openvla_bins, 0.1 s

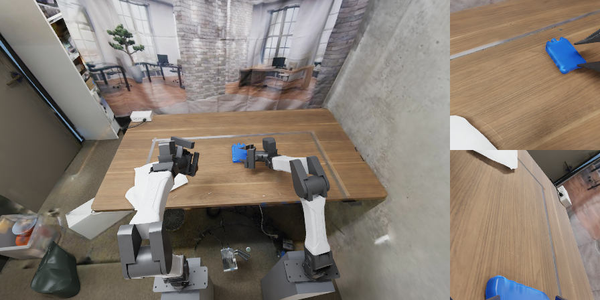R 88 22 1037, -89 -4 46, -3 -99 -13, 61. L -155 79 839, 32 -14 94, 92 26 -27, 60. Camera 861, -2 -66 -75

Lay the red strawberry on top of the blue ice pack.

128 128 129 128 128 128 206 128 128 128 128 128 128 212
